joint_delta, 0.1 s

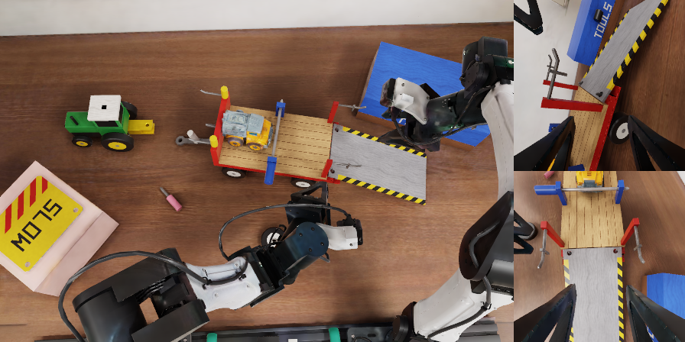R joints -13 106 93 -74 -39 -88, 373 -228 193, 18 62 -77, 97 -26 3, 49. L joints -64 102 39 40 -29 53, 267 -111 115, 78 -50 -37, -51 -18 -84, 52. Camera 23 28 898, 36 -2 -93, -4 -100 0

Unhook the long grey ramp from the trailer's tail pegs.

R504500491491464500501 L455602567557362568499
